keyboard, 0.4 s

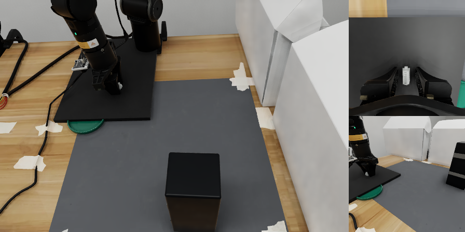R -174 430 457, 12 99 1, -2 1 -100, 30. Camera 447, -5 77 64, 100 7 0

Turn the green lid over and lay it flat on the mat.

> a17 r35 s27 k5 e9 l7 z52
